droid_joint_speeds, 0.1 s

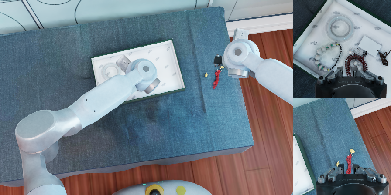R joints 11 35 -58 91 140 -25 63, 544 -311 128, 27 -7 -96, -34 -94 -3, 20. L joints -5 -79 61 -66 -146 -9 -72, 546 18 23, 21 9 -97, 60 -80 5, 20. Camera 133 25 1274, 28 -4 -96, -14 -99 0

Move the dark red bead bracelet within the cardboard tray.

[0.00, 0.00, 0.00, 0.00, 0.00, 0.00, 0.00, 0.81, 0.03, -0.02, 0.01, 0.06, 0.01, 0.02, 0.03, 0.81]
